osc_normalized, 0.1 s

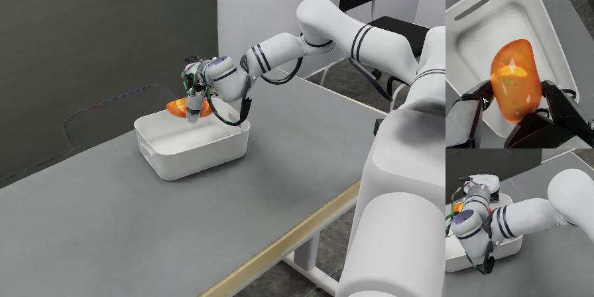R 489 321 127, 10 6 -99, 95 -29 8, 62, tips 36 27 153, 38 114 159, 11 69 89, -8 71 85, -27 74 81. Camera -651 618 802, 78 -26 -56, -31 -95 1

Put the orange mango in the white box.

[0.007, 0.000, -0.089, -0.006, -0.009, -0.001, 0.62, 0.000, 0.000, 0.000, 0.000, 0.000, 0.000, 0.000, 0.000, 0.000, 0.000, 0.000, 0.000, 0.000, 0.000, 0.000]
